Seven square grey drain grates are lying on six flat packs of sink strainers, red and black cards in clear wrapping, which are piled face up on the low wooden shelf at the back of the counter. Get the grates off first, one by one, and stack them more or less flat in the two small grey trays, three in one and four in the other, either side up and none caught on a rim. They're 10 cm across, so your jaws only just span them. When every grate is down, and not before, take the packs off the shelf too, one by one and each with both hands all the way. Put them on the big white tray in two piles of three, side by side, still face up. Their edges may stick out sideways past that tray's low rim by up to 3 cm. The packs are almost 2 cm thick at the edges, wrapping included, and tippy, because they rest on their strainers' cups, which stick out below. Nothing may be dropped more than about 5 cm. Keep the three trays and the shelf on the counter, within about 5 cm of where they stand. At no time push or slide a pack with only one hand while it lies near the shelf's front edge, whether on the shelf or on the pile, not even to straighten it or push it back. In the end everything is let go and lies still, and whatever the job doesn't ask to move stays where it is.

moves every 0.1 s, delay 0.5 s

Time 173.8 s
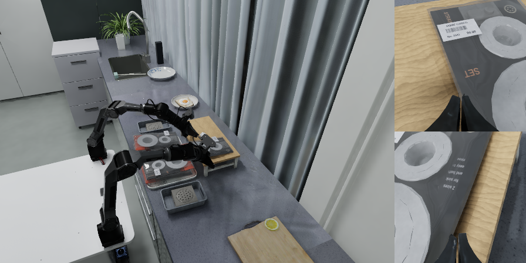C535 R514709498546564561564524427000 L501708534576565498509486401000

R499502504 L499509500
R498500504 L499507500
R498499504 L499506500
R498499504 L498506500
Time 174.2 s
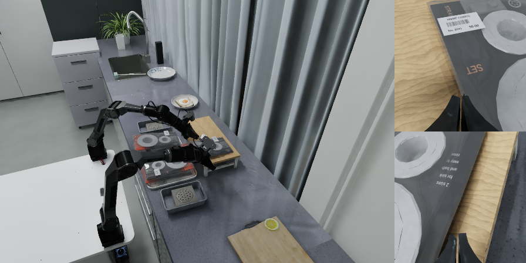C535 R515712498547564561563524426000 L501711534576565498509486401000

R499498503 L498506500
R499498503 L498506500
R499498502 L499504500
R499498502
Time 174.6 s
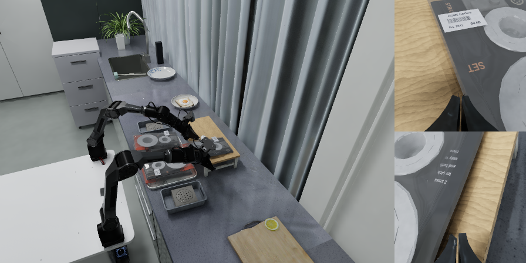C535 R515713498547564561563524426000 L501713534576565498510486401000

hold
hold
hold
hold
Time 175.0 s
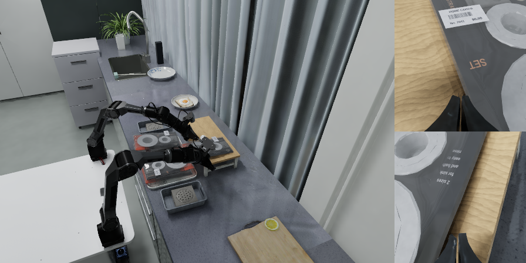C535 R515713499547564561564523426000 L501714535575566498510486401000

hold
R500499500500499500500 L499500499
R499499501 L499500497500501500500
R496499505500498500500 L498499492500502500500
R493500509501497500500 L498498486500503499500
R490500512501496501500 L498497481499504499500
R489500513501495501500 L498496479499504498500
R490500511501496502500 L498496482499504498500
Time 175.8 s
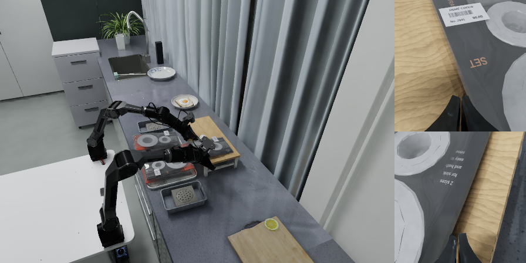C535 R514713499547564561564523427000 L501714535575566498510486401000

R490500511501496502500 L498496482498504498500
R490500511501497502500 L498496482498504498500
R490500511501497502500 L498496483498503498500
R490500511501497502500 L499496483498503499500
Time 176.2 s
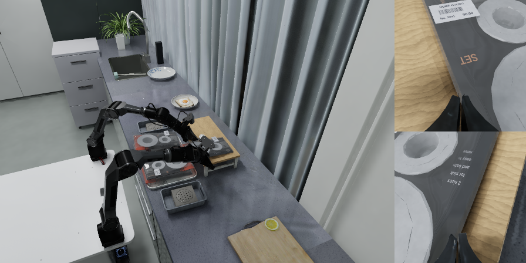C535 R514713500547563562565522428000 L500714532575566497508486401000

R490500511501497502500 L499496483498503499500
R490500511501497502500 L498495483499504499500
R491500510501497502500 L499495484499503499500
R491500509501497502500 L499495485499503499500
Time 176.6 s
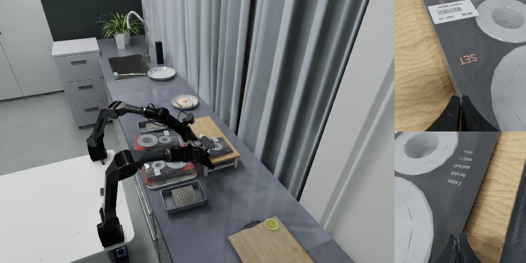C535 R514713500547563562566522428000 L500714532575566497508487401000

R491499508500497501500 L499495485499503498500
R491495507 L498491487499503497500
R490492505501497500500 L497488487499502496500
R488486503502498498500 L494483487500502495500
R487481502502498497500 L493477488500502494500
R488481502502498497500 L494477489500502494500
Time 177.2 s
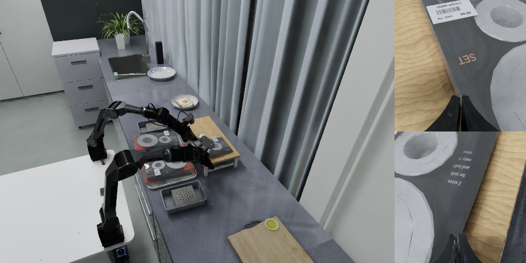C535 R514713500547563562565522428000 L500714532575566497508487401000

R490483502502498497500 L495479491500502495500
R491490503501498498500 L497486492500502496500
R493495504 L498491492500502497500
R494498505 L499494493
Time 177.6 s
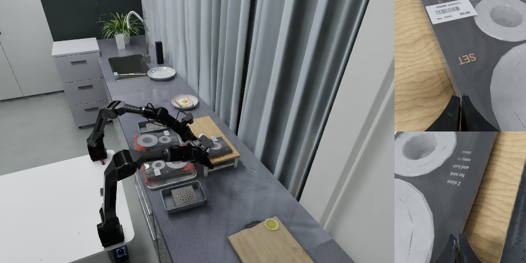C535 R512711500547563562565522428000 L499713531575566498508488401000

R495499505 L500495493
R495499505 L500495493
R495499505 L500495493
R496499505 L501495493
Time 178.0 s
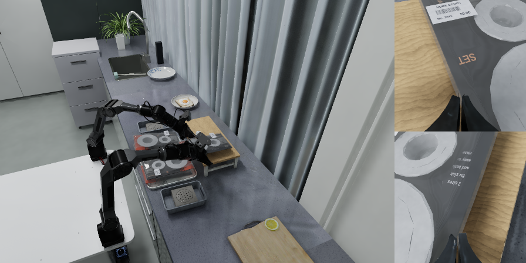C535 R511706499550560563566521428000 L498708531577563498507488401000

R496499505 L501495493
R496499505 L501495493
R496499505 L501495493
R496499505 L501495493
R496499505 L501495493
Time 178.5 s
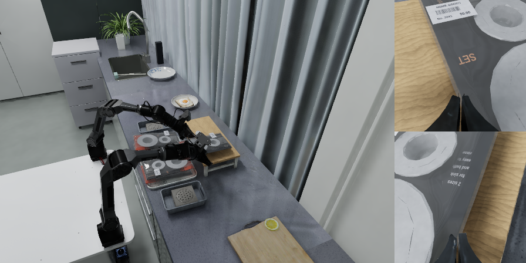C535 R511706499550560563566521428000 L497708531577563498507488401000

R496499505 L501495493
R491500503 L496496492
R485502501 L491497491
R473504496500499501500 L479499488
R465506492 L470500485499502498500
R470505494500499501500 L475499487499502498500
R469506493500500501500 L474500487500502498500
R466508491499500502500 L471501487500502497500
R468509491 L473502487500502497500
R467509490499501502500 L472503487500503498500
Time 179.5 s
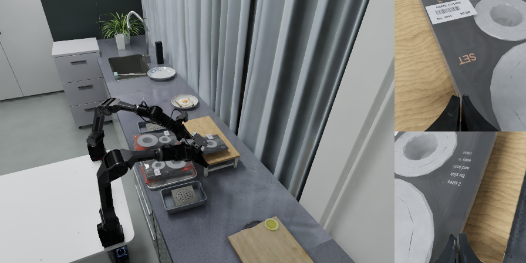C535 R505708497549561562566521428000 L492709529576564498507489401000

R465511489499502502500 L470504487501503498500
R470511490499502503500 L474504488501502498500
R471512489498502503500 L473506488501502499500
R470514488498502503500 L471509488
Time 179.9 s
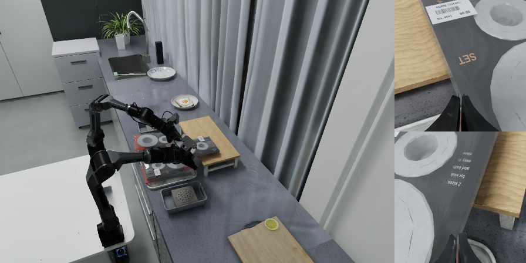C535 R494708494549561562566521427000 L480710526576565498507489401000

R475515489498502503500 L476509490502502500500
R475518489497502503500 L475513490502501502500
R474520488496502504500 L473517490502501503500
R483518491496502503500 L481515493502501503500
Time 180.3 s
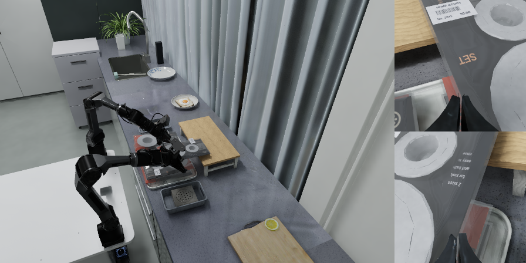C535 R482709490550561562564522427000 L469710522576565497506489401000

R489519493496502504500 L488516495502501503500
R493520494496502504500 L492516496502501503500
R497522495496502504500 L495518498502500503500
R501522496495501504500 L500519499501500503500
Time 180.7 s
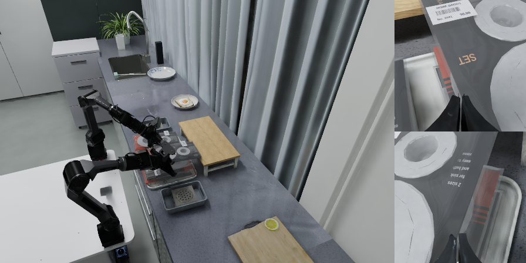C535 R472710487550561561563523426000 L459712519576565496505488401000

R505522497495501502500 L504519501
R507522498496501501500 L506519501
R508523497496501501500 L507519503
R510522497496502501500 L508519506504499500500
